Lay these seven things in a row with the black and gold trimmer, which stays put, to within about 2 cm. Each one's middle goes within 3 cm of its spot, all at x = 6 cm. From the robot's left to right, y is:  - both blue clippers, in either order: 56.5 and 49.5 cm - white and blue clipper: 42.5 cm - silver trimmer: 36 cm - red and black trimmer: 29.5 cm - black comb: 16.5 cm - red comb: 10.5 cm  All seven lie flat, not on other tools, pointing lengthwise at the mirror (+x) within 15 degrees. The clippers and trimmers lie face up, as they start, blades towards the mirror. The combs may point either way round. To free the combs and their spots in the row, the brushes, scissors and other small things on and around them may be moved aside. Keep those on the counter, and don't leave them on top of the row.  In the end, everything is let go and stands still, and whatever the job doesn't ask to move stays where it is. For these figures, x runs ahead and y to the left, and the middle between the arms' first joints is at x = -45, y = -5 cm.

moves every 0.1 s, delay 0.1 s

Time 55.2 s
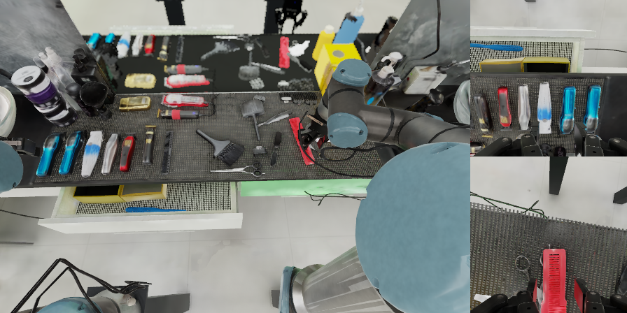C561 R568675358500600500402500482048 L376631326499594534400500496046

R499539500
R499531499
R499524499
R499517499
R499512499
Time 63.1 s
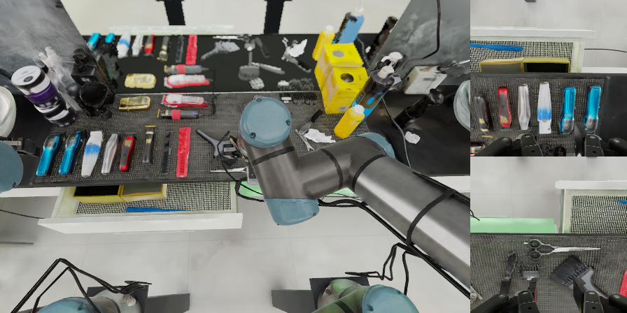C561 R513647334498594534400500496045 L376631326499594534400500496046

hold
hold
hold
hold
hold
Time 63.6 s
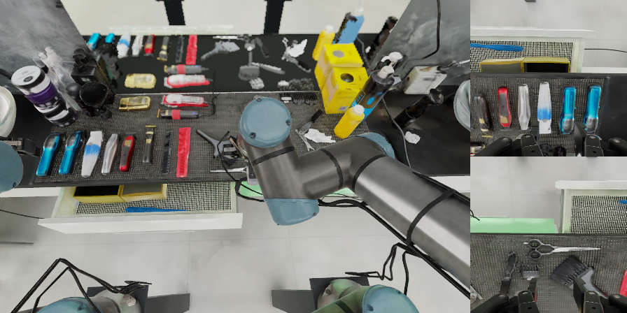C561 R513647334498594534400500496045 L376631326499594534400500496046

hold
hold
hold
hold
hold
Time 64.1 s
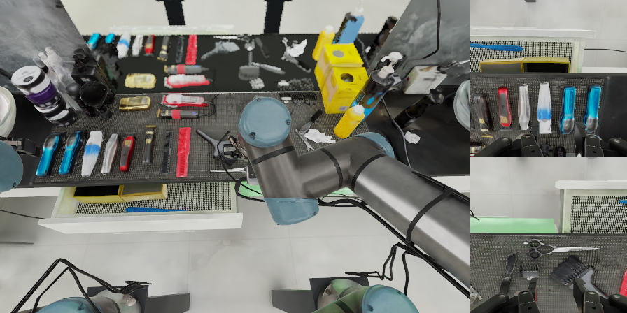C561 R513647334498594534400500496045 L376631326499594534400500496046

done
